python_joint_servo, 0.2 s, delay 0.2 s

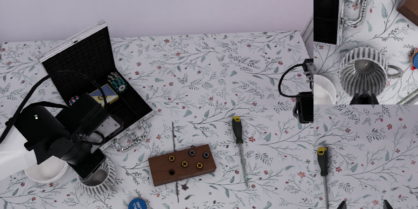R joints 3 89 77 -59 0 3, 344 -379 175, 33 0 -94, 1 -100 0, 44. L joints -46 100 84 -65 0 0, 252 145 138, 12 -12 -99, -71 -71 0, 14. Camera 17 -18 811, 50 1 -87, -3 -100 -2
right.servo_j([0.060, 1.547, 1.345, -1.036, 0.006, 0.049])
right.gripper.move(0.044)
left.servo_j([-0.794, 1.748, 1.469, -1.129, -0.002, -0.003])
left.gripper.move(0.014)

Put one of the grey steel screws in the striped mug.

right.gripper.move(0.045)
left.servo_j([-0.775, 1.724, 1.442, -1.109, 0.007, 0.003])
left.gripper.move(0.013)
